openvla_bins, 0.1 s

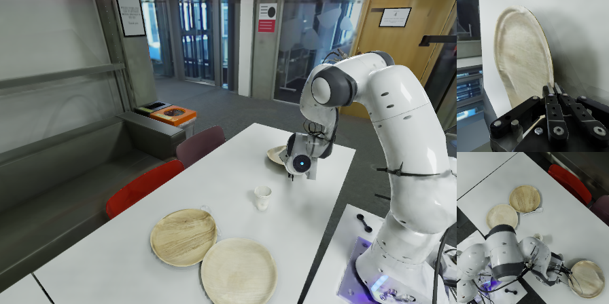R 336 80 1199, 14 10 98, -13 99 -8, 3. Camera 717, 1 -86 -52

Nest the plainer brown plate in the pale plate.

128 119 123 128 128 128 1
